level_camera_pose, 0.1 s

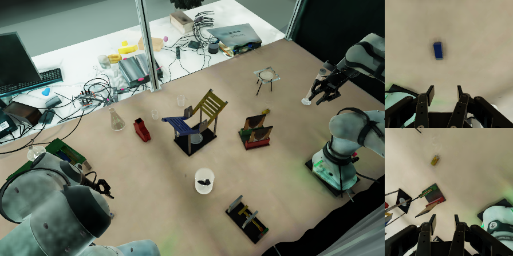R 593 859 812, -41 91 -10, 88 36 -31, 40. L -367 1020 362, 46 88 -10, 29 -4 96, 51. Camera 1154, 0 80 60, 100 0 0
R648715453459591490588536469040 L408755340546588490529496596051

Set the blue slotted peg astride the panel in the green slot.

L397762342542590487531499595050
